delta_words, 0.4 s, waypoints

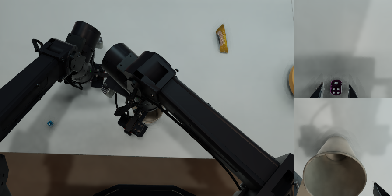R 4 676 151, 2 100 2, 53 -3 85, 86. L -159 769 250, 1 99 14, 99 1 -12, 29. Camera 789, 0 97 24, 100 0 0

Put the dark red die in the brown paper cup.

R right 1 up 4 near 2 tipaway 0 open 1 L right 1 down 6 away 2 tipaway 0 close 1
